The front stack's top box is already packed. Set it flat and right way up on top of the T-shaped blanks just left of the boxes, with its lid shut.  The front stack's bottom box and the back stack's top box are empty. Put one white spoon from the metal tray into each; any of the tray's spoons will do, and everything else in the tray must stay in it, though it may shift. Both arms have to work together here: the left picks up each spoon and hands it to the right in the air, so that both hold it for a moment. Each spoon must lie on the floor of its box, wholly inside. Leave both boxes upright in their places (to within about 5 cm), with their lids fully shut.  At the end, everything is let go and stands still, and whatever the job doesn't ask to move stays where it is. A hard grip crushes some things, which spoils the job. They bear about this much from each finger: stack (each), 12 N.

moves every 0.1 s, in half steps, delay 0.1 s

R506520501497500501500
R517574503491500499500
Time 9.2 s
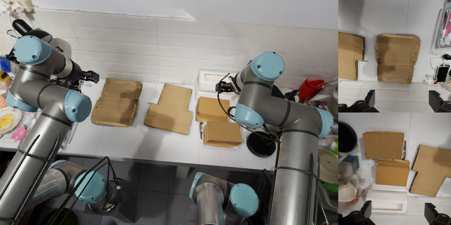C555 R571652378504588548400500508087 L419649389504586550400501506088

R534654502482500499500
R548738489472500500500
R542710488477500500500
R543758467471500501500
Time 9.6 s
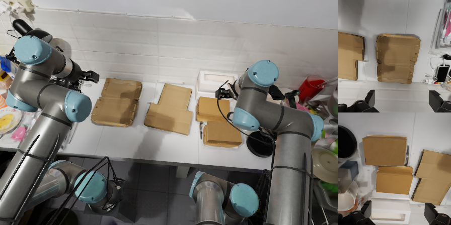C555 R574667378504590543400501508087 L419649389504586550400501506088

R537784441468500502500
R527732446473500503500
R519742425470500503500
R510722417473498503500
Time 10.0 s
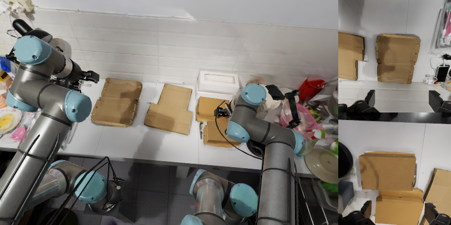C555 R579697374503595531400501508087 L419649389504586550400501506088

R504688423477498503500
R500634442485498502500
R499584462490500501500
R499544478
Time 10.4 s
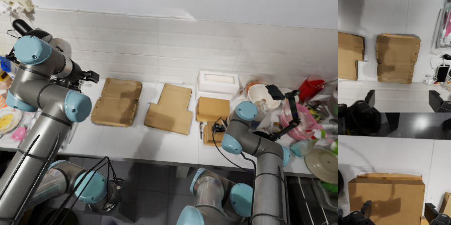C555 R580720365502597522400501507087 L419649389504586550400501506088

R499522490
R500510496
R501504498
hold
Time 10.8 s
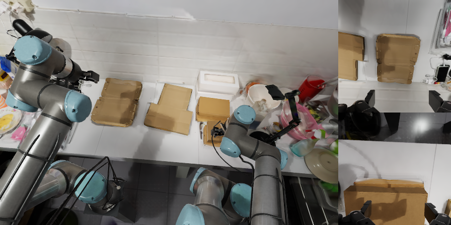C555 R580724363502598521400501508087 L419649389504586550400501506088

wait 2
L503500502
L511502509499506502500
L523502516499514502500
L541506529500522504500
L560506540499534506500
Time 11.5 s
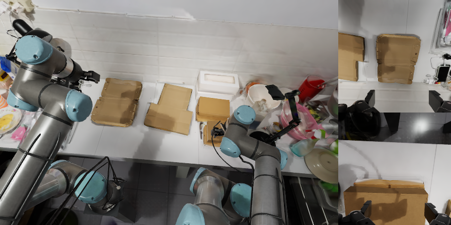C555 R580724363502598520400501508087 L420650390504587550400500508088

L579510551498542508500
L598512563498552511500
L616518571498562511500
L633522577500570512500
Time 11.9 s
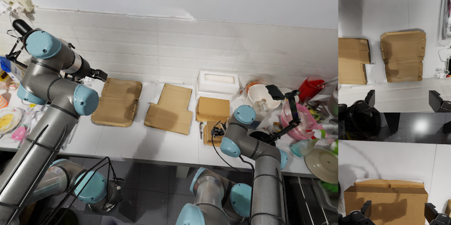C555 R580724363502598520400501508087 L430651397510587547404497527088

L652528581502578513500
L667534583503586514500
L684542582506592513500
L699550581506598513500
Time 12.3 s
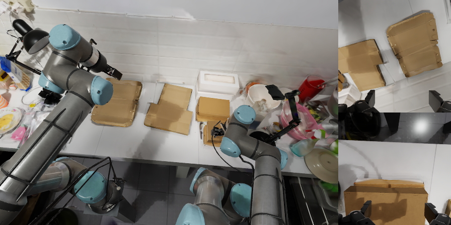C555 R580724363502598520400501508087 L449655407521588543418492557088

L711558576509604512500
L722566569512608512500
L731572561513610510500
L739580551516614507500
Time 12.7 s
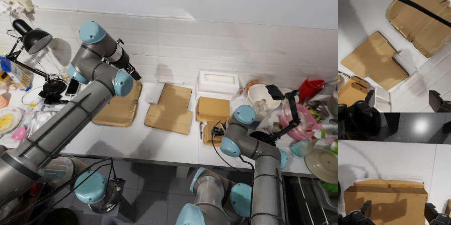C555 R580724363502598520400501508087 L470661415531588535445486582088

L744588540519614507500
L686570527514588504500
L687576518518588501500
L690584508519590500500
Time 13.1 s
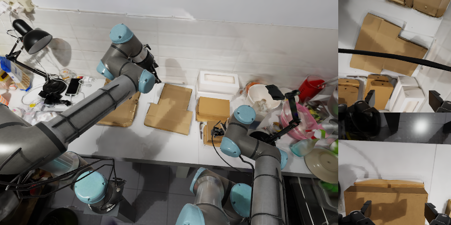C555 R580724363502598520400501508087 L497670420542587524486479597088

L707596500523598497500
L721608489524604495500
L725616478527608493500
L722622467527606490500
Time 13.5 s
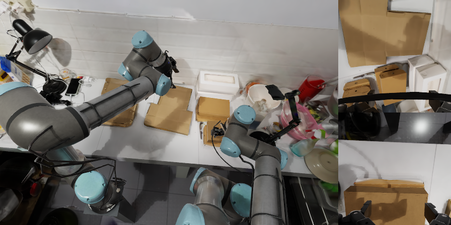C555 R580724363502598520400501508087 L524683420551585512529470591088

L713624455528604489500
L702624446527600486500
L688624437528596484500
L674620434526590483500
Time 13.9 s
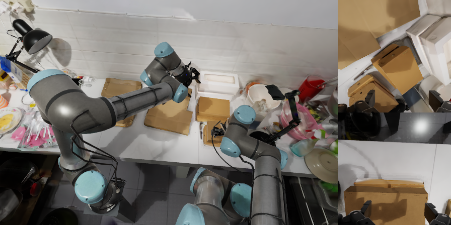C555 R580724363502598520400501508087 L547696416556583499559460571088

L659616432525584482500
L642610429523578481500
L627602431522570483500
L609592434519562483500
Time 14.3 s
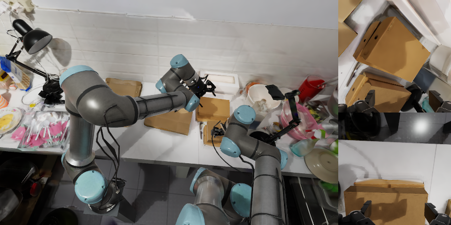C555 R580724363502598520400501508087 L566710408560579487576450541088

L592580439516554484500
L576568447514544485500
L559554456512534488500
L542540469508524491500
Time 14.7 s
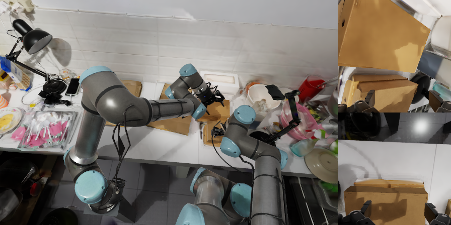C555 R580724363502598520400501508087 L578720401561576478579442519088

L528526480506516494500
L516514489504510498500
L510508494
L507504497
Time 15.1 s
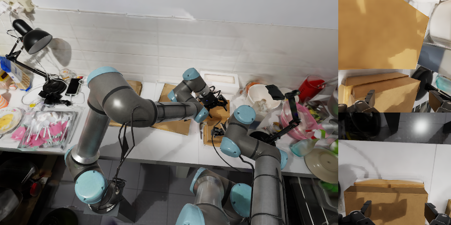C555 R580724363502598520400501508087 L582724398561575476579440511088

L504502498
hold
hold
hold
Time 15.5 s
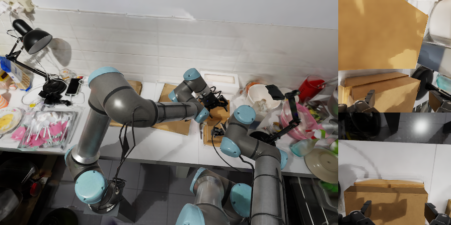C555 R580724363502598520400501508087 L582724398561575475579440510088

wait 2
R500510496500500500460 L499510502498500499460
R499518490500500500460 L499520502500498500460
R500526484500498500460 L498530503500498500460
R500530481 L498538503
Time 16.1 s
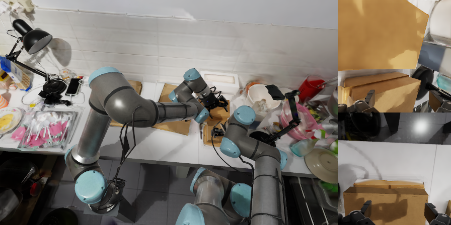C555 R580725363502598520400501508082 L582725397561575475579440510082

R501532479502498501464 L497544505500498500460
R501534479502500501478 L497544505500500500460
R500526484502500501491 L498536503500500500460
R501526487500500500492 L496534502500500500460
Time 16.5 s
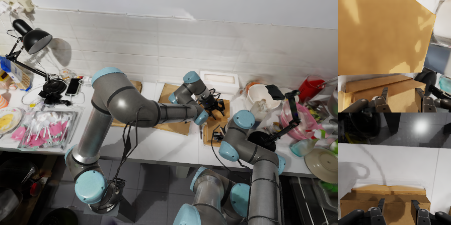C555 R580729360502598521400500507042 L582730398561575475579439510041

R501526491 L497532501500500500460
R500524493 L497530501500500500473
R500524496 L497528498500500500488
R501524498 L497526498500500500493
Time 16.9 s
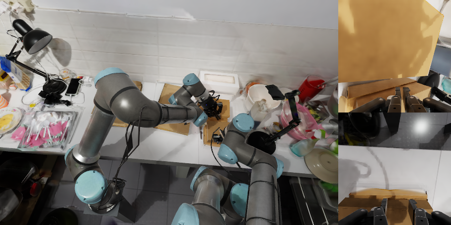C555 R580732359502598521400500507040 L582733398561575475579439510003

R500524500 L498526496
R500522500 L498524496
R500520500 L498522496
R500518500 L498520496
